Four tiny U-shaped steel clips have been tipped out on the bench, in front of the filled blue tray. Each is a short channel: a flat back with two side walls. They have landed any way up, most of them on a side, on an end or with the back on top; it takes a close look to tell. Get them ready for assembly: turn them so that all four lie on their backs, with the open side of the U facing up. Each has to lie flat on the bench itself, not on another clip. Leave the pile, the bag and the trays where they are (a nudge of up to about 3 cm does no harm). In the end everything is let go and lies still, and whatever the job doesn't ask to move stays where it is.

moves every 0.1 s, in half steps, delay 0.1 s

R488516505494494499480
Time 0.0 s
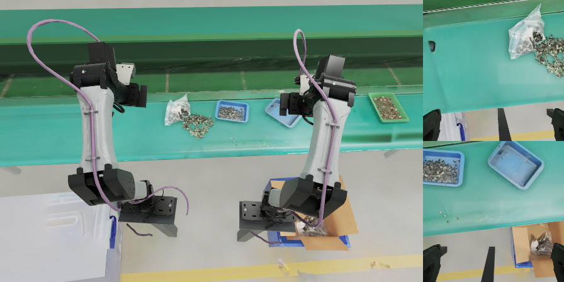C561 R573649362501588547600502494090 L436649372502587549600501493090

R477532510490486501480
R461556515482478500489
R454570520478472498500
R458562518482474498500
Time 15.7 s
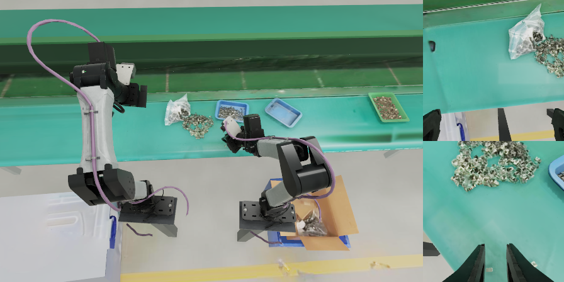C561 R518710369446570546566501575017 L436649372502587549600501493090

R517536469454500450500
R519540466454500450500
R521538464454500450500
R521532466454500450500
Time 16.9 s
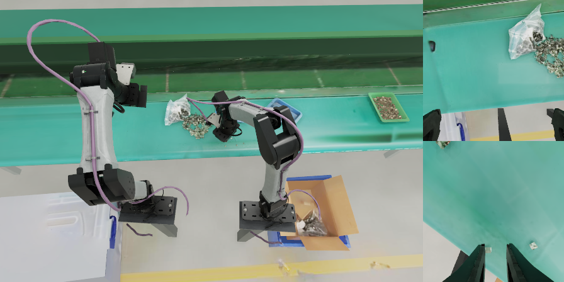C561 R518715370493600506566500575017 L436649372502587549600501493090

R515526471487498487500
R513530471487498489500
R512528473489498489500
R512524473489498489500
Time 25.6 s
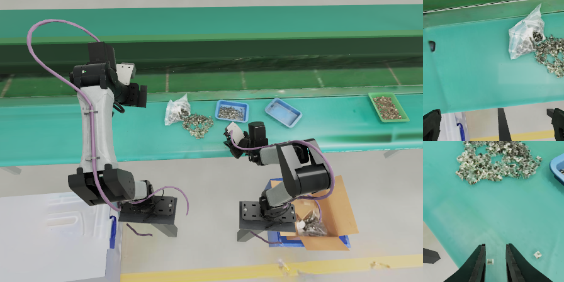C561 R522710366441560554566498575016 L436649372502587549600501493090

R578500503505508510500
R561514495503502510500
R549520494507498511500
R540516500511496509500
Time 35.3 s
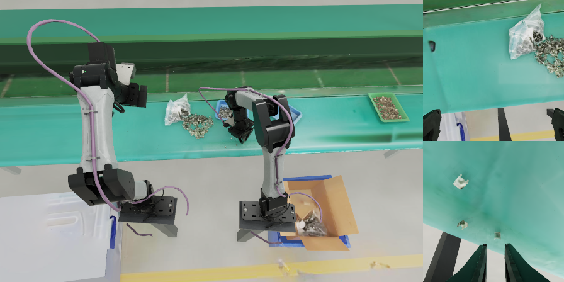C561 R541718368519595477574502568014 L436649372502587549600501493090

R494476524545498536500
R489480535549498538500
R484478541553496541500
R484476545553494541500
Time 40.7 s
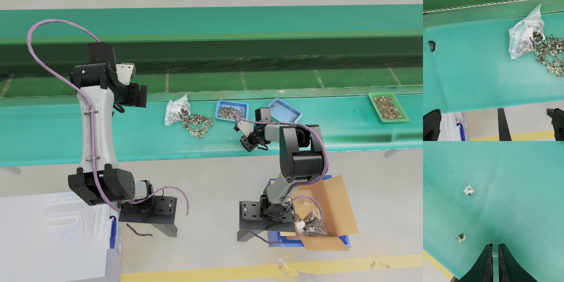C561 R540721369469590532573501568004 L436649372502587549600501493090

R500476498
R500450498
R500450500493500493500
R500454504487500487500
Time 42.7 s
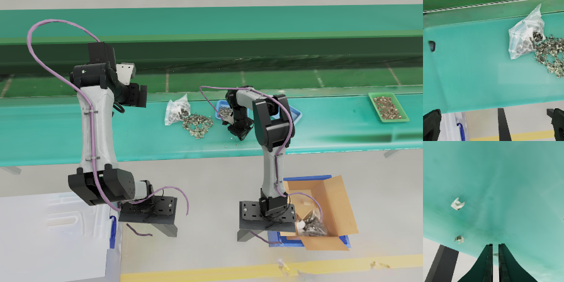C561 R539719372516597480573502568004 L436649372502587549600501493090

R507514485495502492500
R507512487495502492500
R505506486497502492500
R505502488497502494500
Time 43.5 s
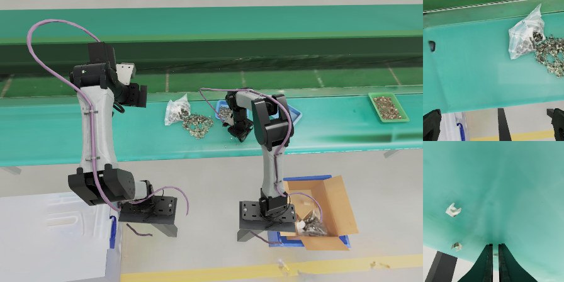C561 R540722371517596479574502568004 L436649372502587549600501493090

R505498488496500496500
R503498490
R503498492
R502498496
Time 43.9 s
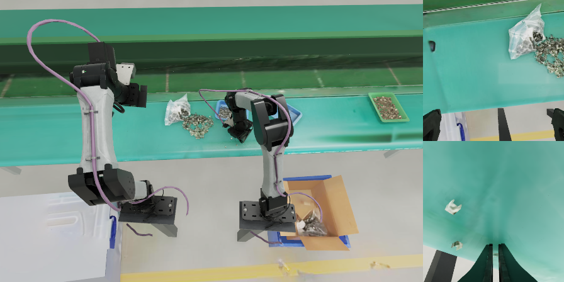C561 R540722370518596478574501568004 L436649372502587549600501493090

hold
hold
hold
hold
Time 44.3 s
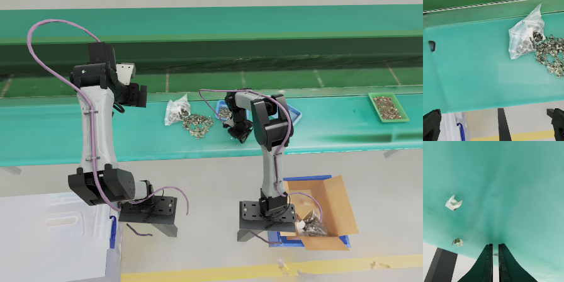C561 R540722370519595477574502567004 L436649372502587549600501493090

R500498502500500500511
R500498500500500500511
R500474502500500500507
R498450502
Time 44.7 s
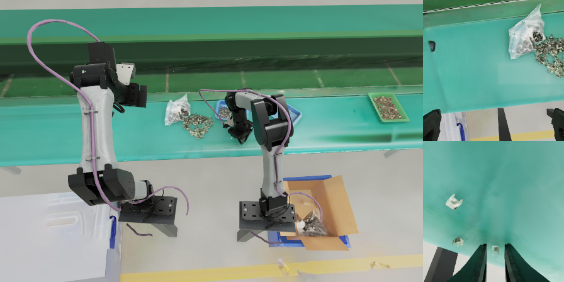C561 R540721369519595476574502567014 L436649372502587549600501493090

R493448507504510502500
R487452513508520505500
R480464516511534507500
R474470518513544509500
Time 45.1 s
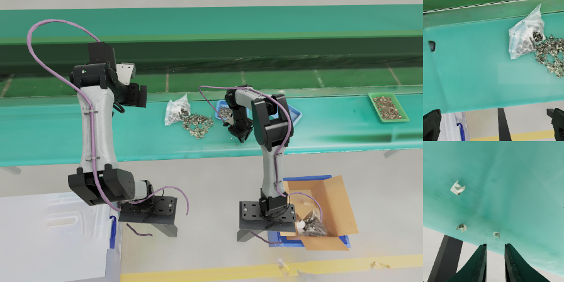C561 R540718369519595474577502564014 L436649372502587549600501493090

R470474521515552509500
R466476525515554511500
R465478527517556512500
R465480527517558512500
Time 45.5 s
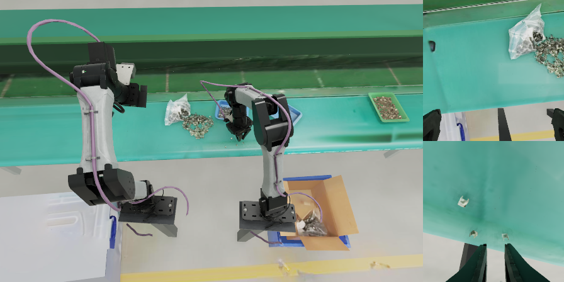C561 R537717370513596474587501549014 L436649372502587549600501493090

R465482527519558510500
R463480533521558510500
R463480535523558510500
R465478535523558508500
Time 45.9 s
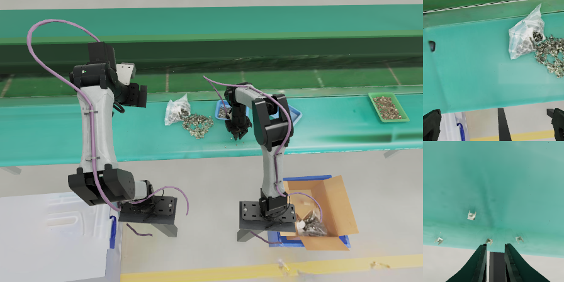C561 R534717372505597476598500521014 L436649372502587549600501493090

R465482533523552508500
R467486529521546508500
R471494534523532510500
R474496540527520510500
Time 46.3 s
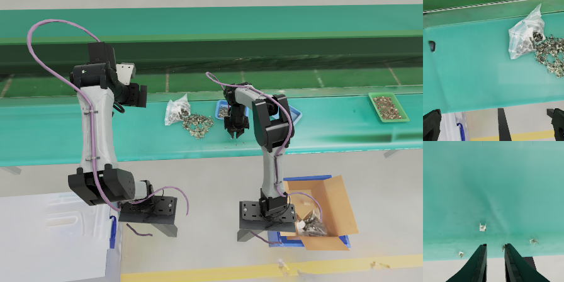C561 R531717374501598480600499499014 L436649372502587549600501493090

R479490538525512510500
R481490534521506510500
R483492531519504510500
R486490527515502507500
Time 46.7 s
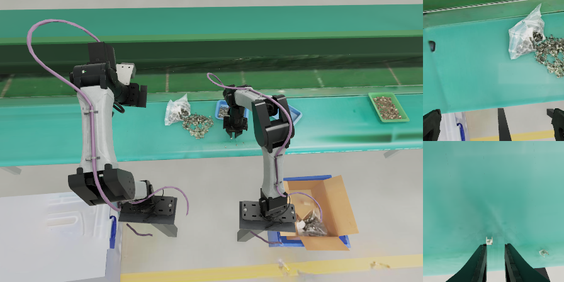C561 R530719375498599485600500492014 L436649372502587549600501493090

R488490517511502507500
R489490513508502505500
R491492507504500504500
R492494505
R492494505
R492494505
R492494505
R492494505
R492494505
R492494505
R491494507
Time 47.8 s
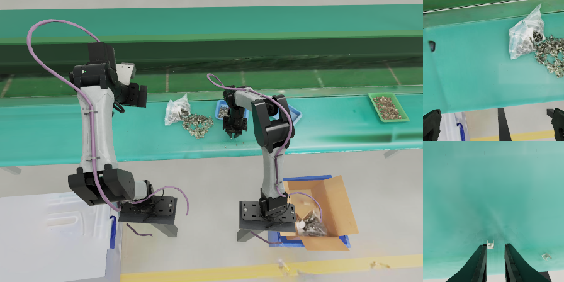C561 R529720376498599486600501491014 L436649372502587549600501493090

R493494507
R495494510
R497494508
R499494506
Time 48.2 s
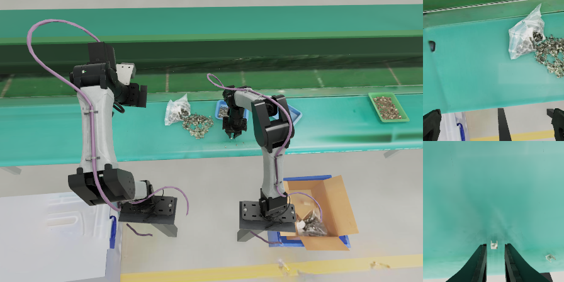C561 R528720376496599486600502491014 L436649372502587549600501493090

R500494504
R500496504
hold
hold
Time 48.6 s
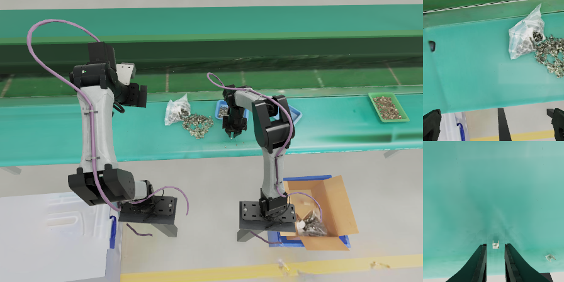C561 R528720376496599488600503491014 L436649372502587549600501493090

hold
R500504500498500498500
R500510498496500498500
R500514498
R500518498494500497500
R500518496494500497500
R500520496492500497500
R500520496492500497500
R500520496492500497500
R500520496492500497500
R500520496492500497500
R500516496494500497500
R500508496
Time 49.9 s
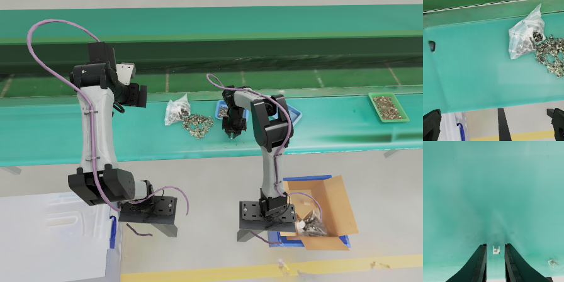C561 R528721376496599486600502491014 L436649372502587549600501493090

hold
hold
hold
R502502500500502500491
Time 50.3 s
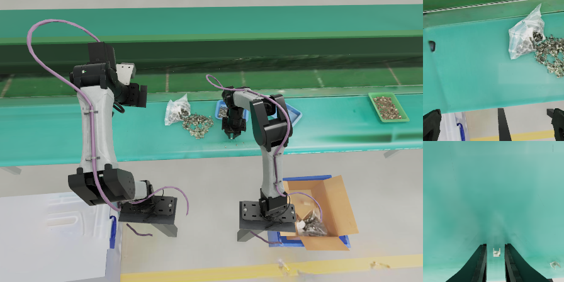C561 R528722376497599485600502491014 L436649372502587549600501493090

R502502500500502500491
hold
hold
R502476500
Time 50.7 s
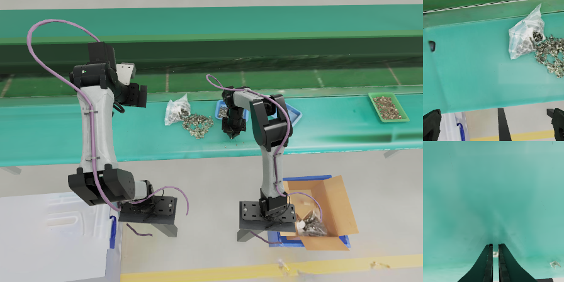C561 R528722376497599485600502491004 L436649372502587549600501493090

R502452500
R500444498510500499500
R500446496520500498500
R501454490534500497500
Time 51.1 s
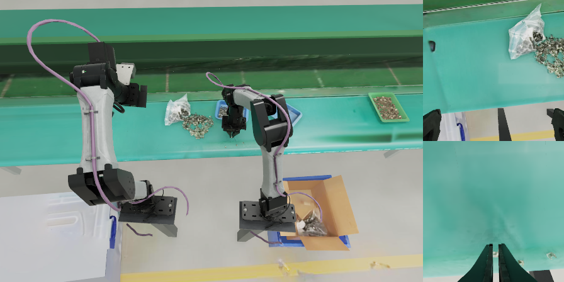C561 R528719376497599485600502491004 L436649372502587549600501493090

R501464492547500496500
R500472502556500497500
R499474516562502497500
R496472526566502498500
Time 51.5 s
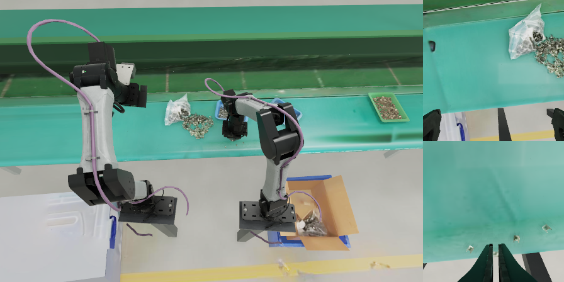C561 R528716369500600500600500492004 L436649372502587549600501493090

R495470532568504498500
R495468532568504498500
R495466532570504498500
R495464532570504498500
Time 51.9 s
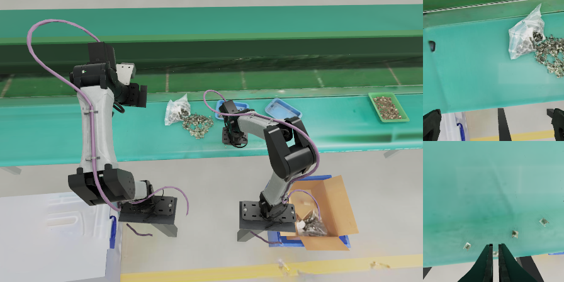C561 R528715366502597524600499494004 L436649372502587549600501493090

R495462532570506500500
R495460534572506502500
R495458534572506502500
R495454532574506502500
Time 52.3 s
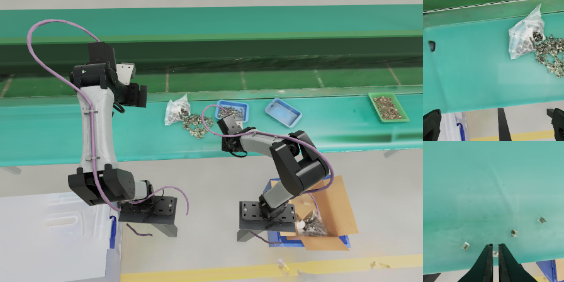C561 R528715365504589545600498495004 L436649372502587549600501493090

R493450534574508504500
R493446532576508505500
R493442532576508507500
R493446530572508508500
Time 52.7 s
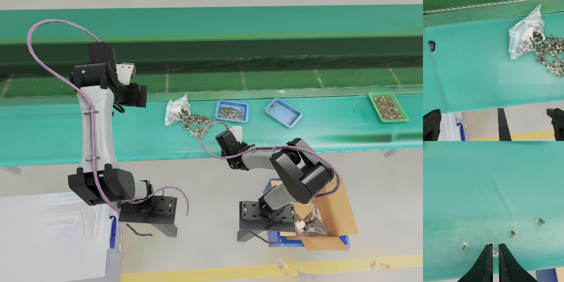C561 R528716363506573568600495496004 L436649372502587549600501493090

R495452530567508510500
R493472534555508511500
R491482533545508514500
R487478535539506517500
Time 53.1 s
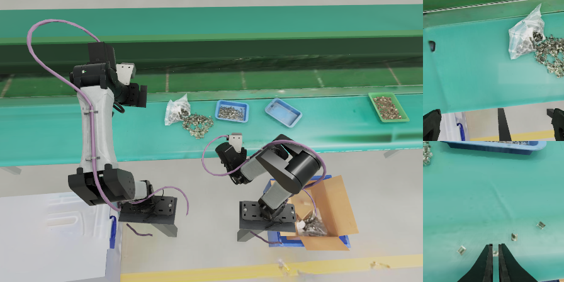C561 R528719363507558581600495495004 L436649372502587549600501493090

R485472533534504519500
R488466527529504517500
R492470519523502512500
R497478514519502510500
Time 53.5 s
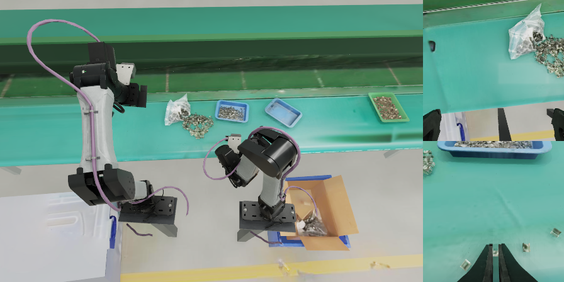C561 R527721366505551586600501493004 L436649372502587549600501493090

R499480510515502507500
R504482504512502503500
R508488501506502499500
R510494497504502496500
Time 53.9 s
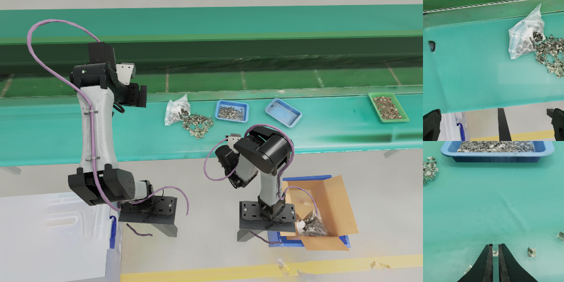C561 R526721367505549587600503493004 L436649372502587549600501493090

R510496495
R510496495
R510496495
R510496495
R510496495
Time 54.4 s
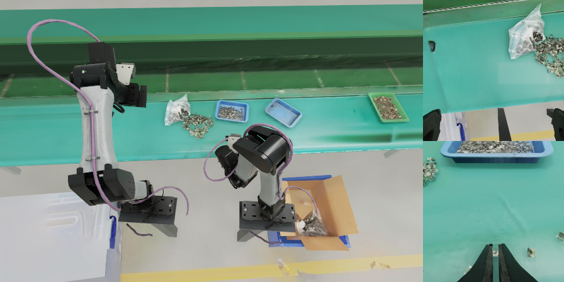C561 R526721367505548588600503493004 L436649372502587549600501493090

R510496495
R510496495
R508496497
R506496499
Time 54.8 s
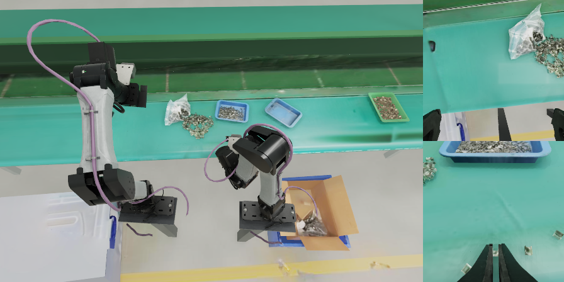C561 R527721367505548588600503493004 L436649372502587549600501493090

R504496500
R502496502
R500496502
R500496502
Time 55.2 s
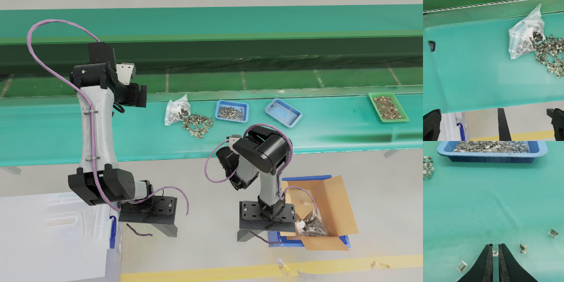C561 R528721366506547588600501493004 L436649372502587549600501493090

R500496502
R500496504
R498496502
R498496502
R498496502
R498496502
R498496502500500502511
R498496502500500502511
R498472502500500502507
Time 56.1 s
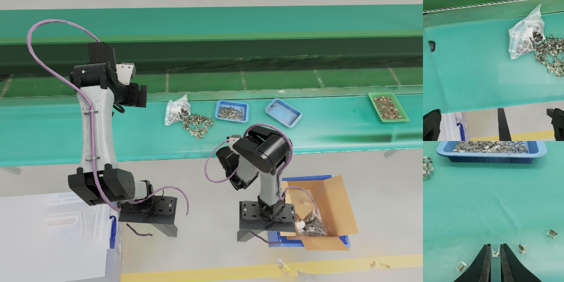C561 R528721366506547588600501492011 L436649372502587549600501493090

R498446504
R498452504490500503500
R500478502474500500500
R503516494452498496500
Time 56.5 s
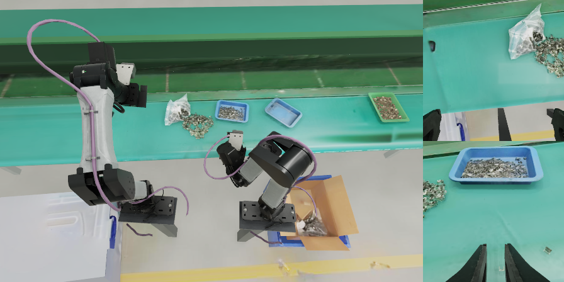C561 R527712367505544589600504493014 L436649372502587549600501493090

R507534487438496497500
R506536480432494500500
R506536476430494502500
R502534472429494504500
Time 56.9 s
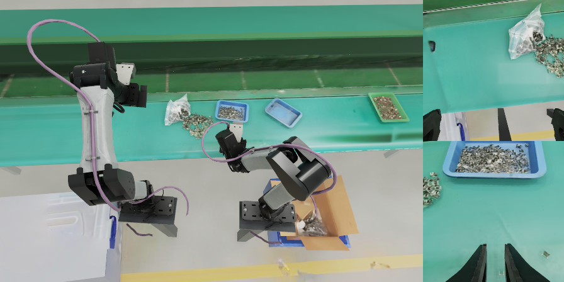C561 R527710371506563577600502491014 L436649372502587549600501493090

R501530470429494506500
R501528468429494506500
R501532466427494506500
R501534462425494505500
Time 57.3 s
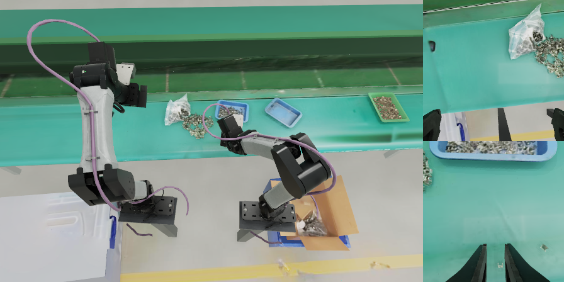C561 R527711372503580560600502491014 L436649372502587549600501493090

R499528462425494507500
R499522462427494508500
R500518460429494508500
R500518458435494508500
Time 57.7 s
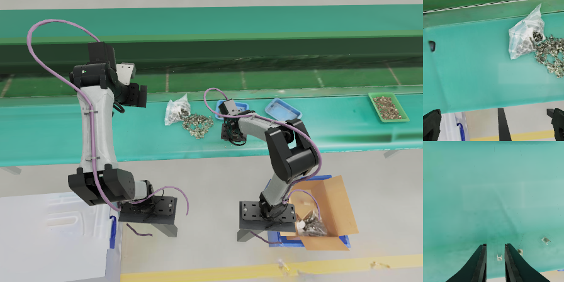C561 R527713372501596530599502490014 L436649372502587549600501493090

R500520456439494507500
R500520458455494506500
R497520462469494505500
R499518466480496504500
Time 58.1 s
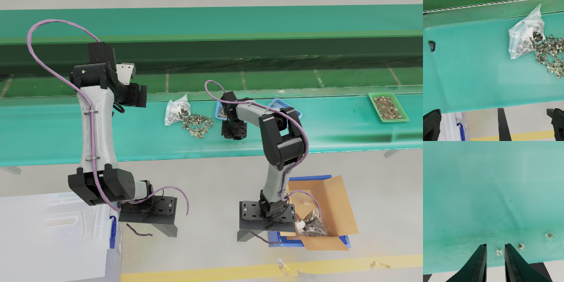C561 R527715372499599510599502490014 L436649372502587549600501493090

R498520474484498505500
R500524476486498503500
R500522478486498503500
R502518480488498503500
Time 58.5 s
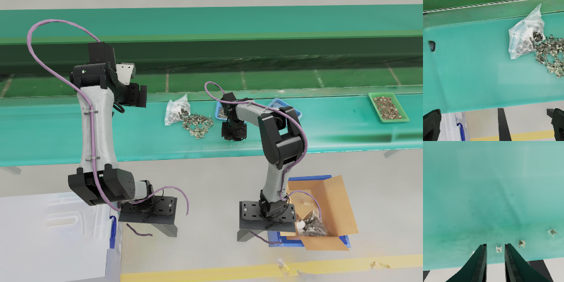C561 R527717370498600506600502491014 L436649372502587549600501493090

R500514482490498503500
R500512482490500503500
R502512480490500503500
R502512480490500503500
R501512484490500501500
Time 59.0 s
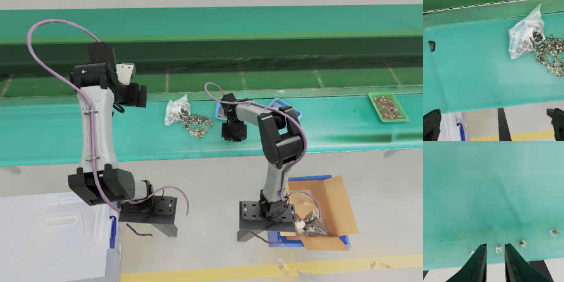C561 R527718369498600505600503491014 L436649372502587549600501493090

R501508488492500501500
R501504492
R500498496
hold
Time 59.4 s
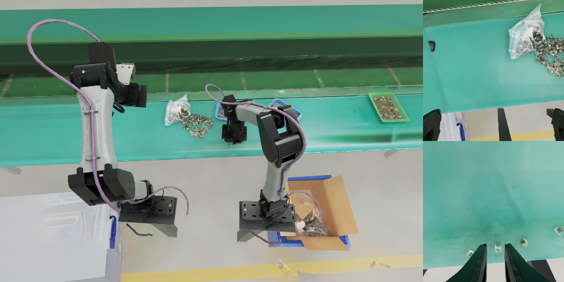C561 R527719368497600501600503491014 L436649372502587549600501493090

hold
hold
R500496502
R500496504
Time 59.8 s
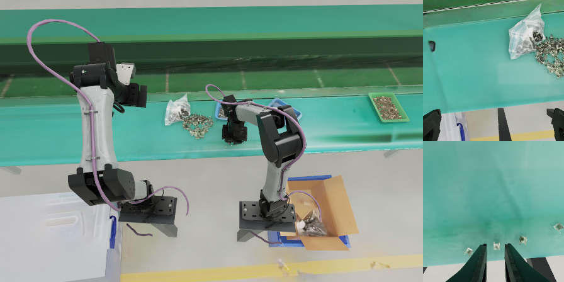C561 R528719367497600500600503491014 L436649372502587549600501493090

R498496504
R498496504
R500496504
R498496504
R500502504500500498500
R500508502
R500514500496500498500
R500520498
R500518498
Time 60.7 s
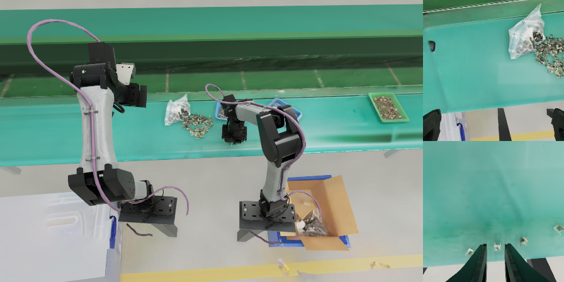C561 R527719367497600500600503491014 L436649372502587549600501493090

R500512500
R500508502
R500508502
R498508502
R498508502
R500506502
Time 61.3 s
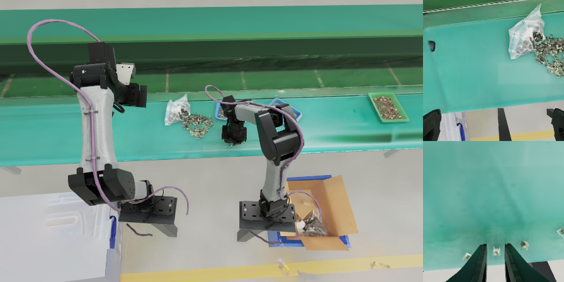C561 R528721367498600498600502491014 L436649372502587549600501493090

hold
hold
hold
hold
